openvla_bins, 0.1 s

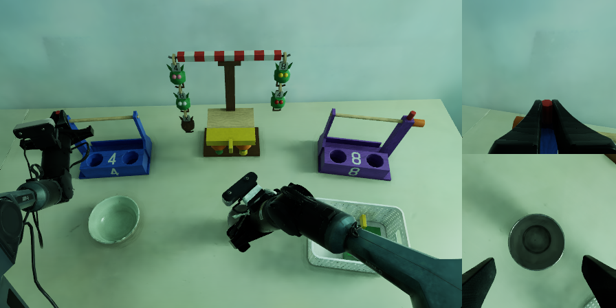R 49 151 685, -22 30 93, 75 -56 36, 99. L -438 -95 774, -25 -80 55, 97 -22 13, 13. Camera 766, -2 -56 -83

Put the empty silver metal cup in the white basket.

128 128 128 128 128 128 254 128 128 128 128 128 128 12
